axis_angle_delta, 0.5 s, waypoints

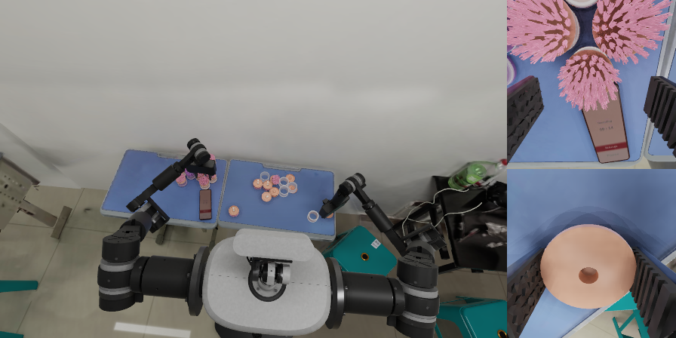R 425 -328 15, 0 0 -100, 62 -79 0, 50. L 538 325 100, 0 0 -100, -7 -100 0, 66. Camera -91 36 1301, 50 3 -87, 8 -100 1

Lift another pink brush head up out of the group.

right position: 0.0 0.0 1.6; gripper: 6.4
left position: -0.3 0.2 -3.2; rotation: -0.01 0.03 -1.00 1.9; gripper: 6.6
